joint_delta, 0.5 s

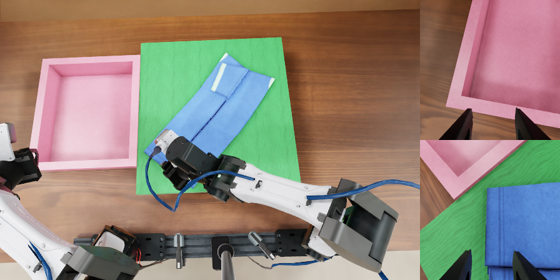R joints 61 93 55 -8 -3 15, 207 132 117, 30 63 -72, 77 -61 -21, 33. L joints 58 67 60 -54 27 39, 213 444 208, 62 11 -78, 19 -98 1, 32. Camera 18 18 885, 31 0 -95, -3 -100 -1

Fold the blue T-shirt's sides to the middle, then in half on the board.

R504501487514505504499 L501493500499503502501
